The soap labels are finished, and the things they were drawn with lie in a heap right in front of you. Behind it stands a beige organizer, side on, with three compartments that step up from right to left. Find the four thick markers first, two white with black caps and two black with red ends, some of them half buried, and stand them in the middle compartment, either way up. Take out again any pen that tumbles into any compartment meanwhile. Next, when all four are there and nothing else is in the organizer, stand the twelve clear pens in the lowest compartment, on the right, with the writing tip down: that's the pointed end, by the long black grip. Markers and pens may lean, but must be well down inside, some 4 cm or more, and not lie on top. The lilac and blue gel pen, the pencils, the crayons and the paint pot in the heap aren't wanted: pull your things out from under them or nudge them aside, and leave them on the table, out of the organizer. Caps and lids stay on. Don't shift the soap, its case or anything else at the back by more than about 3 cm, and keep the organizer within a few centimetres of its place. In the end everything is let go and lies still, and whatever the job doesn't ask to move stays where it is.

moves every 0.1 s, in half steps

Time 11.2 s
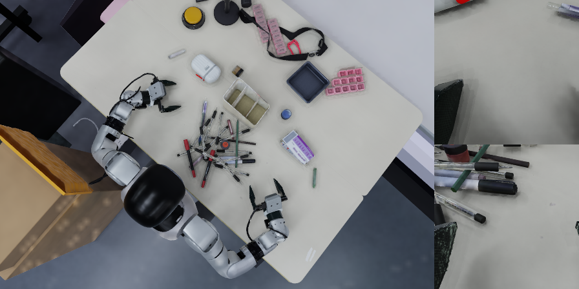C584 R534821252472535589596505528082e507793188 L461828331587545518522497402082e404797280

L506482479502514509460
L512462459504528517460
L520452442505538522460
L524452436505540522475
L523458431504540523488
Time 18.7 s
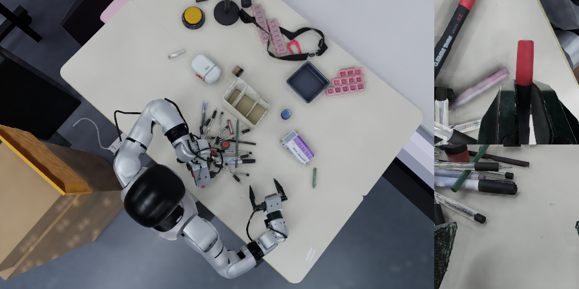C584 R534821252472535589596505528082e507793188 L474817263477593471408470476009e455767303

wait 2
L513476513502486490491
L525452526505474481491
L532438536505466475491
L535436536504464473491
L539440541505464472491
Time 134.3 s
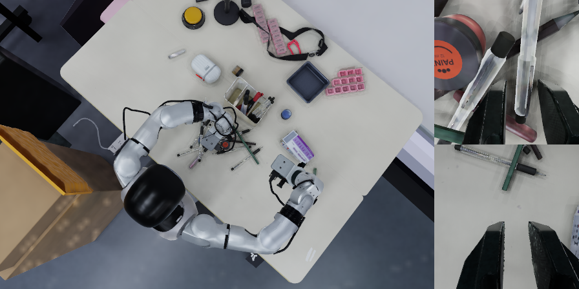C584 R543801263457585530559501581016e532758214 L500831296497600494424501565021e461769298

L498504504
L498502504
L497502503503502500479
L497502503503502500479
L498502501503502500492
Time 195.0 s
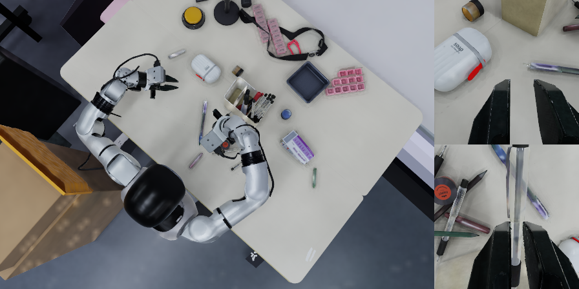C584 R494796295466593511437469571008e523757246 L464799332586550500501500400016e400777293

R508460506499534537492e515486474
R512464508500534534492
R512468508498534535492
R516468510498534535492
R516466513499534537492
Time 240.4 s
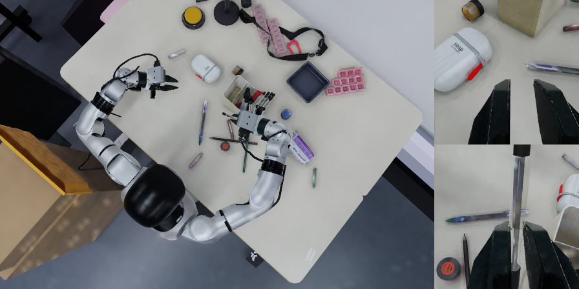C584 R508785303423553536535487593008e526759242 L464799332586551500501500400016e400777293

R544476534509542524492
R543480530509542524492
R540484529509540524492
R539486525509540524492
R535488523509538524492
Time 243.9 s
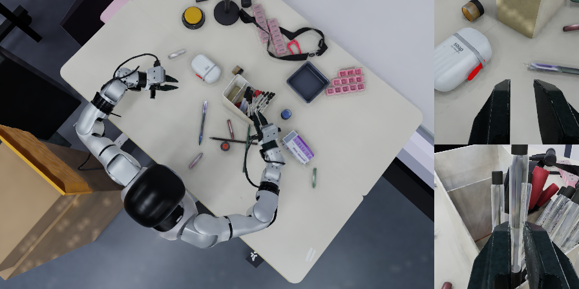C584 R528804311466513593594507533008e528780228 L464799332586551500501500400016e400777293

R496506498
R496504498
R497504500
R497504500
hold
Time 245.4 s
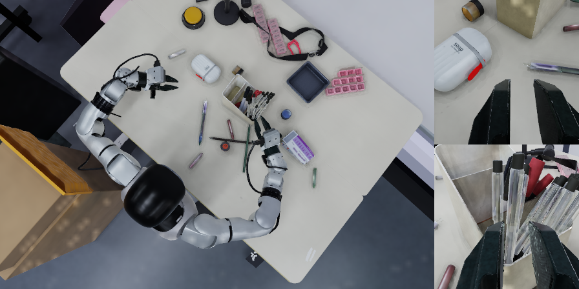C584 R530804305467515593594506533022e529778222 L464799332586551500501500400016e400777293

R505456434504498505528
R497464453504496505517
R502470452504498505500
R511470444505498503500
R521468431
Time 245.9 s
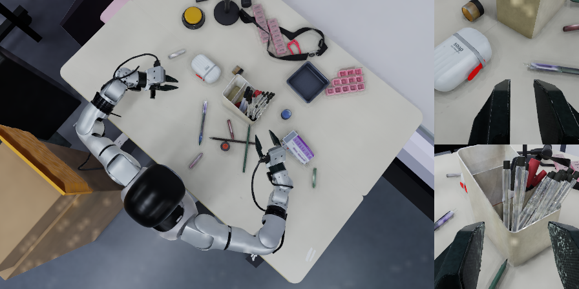C584 R533799290466516593594507533044e531772210 L464799332586551500501500400016e400777293

R525470433505498503500
R532474435
R535478439
R530484457
R530488464
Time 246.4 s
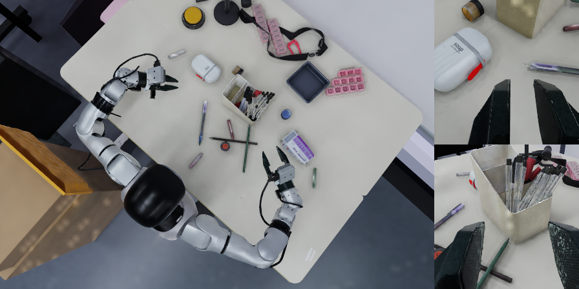C584 R538795278464514592593508535044e529767202 L464799332586551500501500400016e400777293

R530490467
R532492466
R528492471
R525492477
R522494479
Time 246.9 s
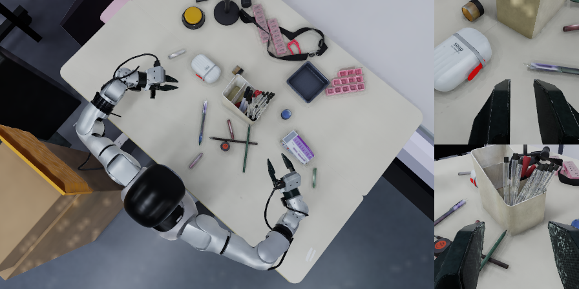C584 R542794272463513592593508536044e529767201 L464799332586551500501500400016e400777293

R520494481
R522494482
R520494483
R520494483
R515496487
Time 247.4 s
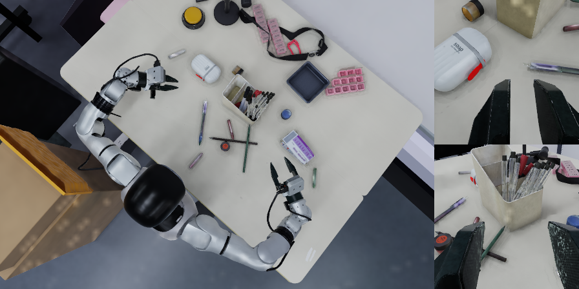C584 R544794269463513592593508536044e529767200 L464799332586551500501500400016e400777293

R514496491
R511496494
R509496495
R509496495
R509496495
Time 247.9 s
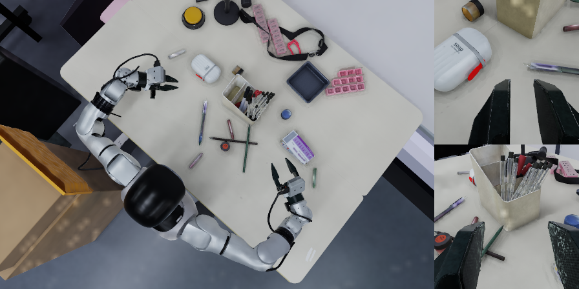C584 R545794269464513592593508535044e529767200 L464799332586551500501500400016e400777293

R507496496
R506498498
hold
hold
hold
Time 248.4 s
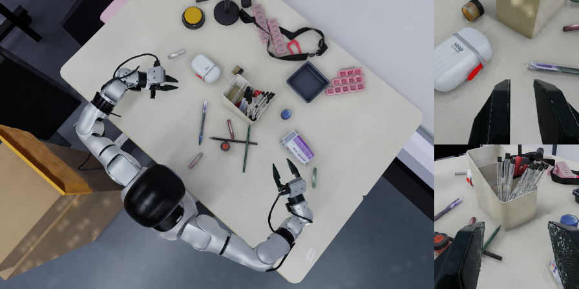C584 R546794268465513593594508534044e529767200 L464799332586551500501500400016e400777293

hold
hold
hold
hold
hold
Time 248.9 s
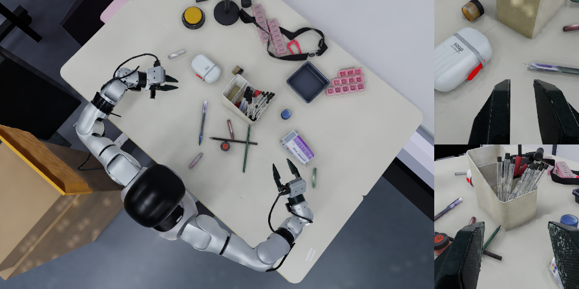C584 R546794268465513593594508534044e529767200 L464799332586551500501500400016e400777293

hold
hold
hold
hold
hold
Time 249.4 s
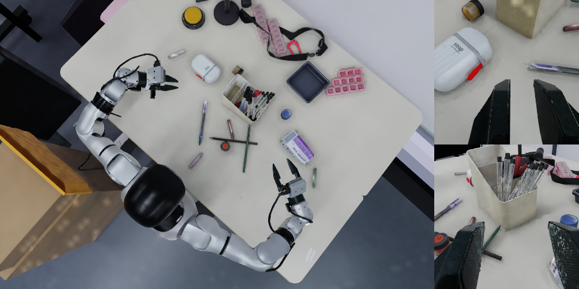C584 R546794268465513593594508534044e529767200 L464799332586551500501500400016e400777293

done
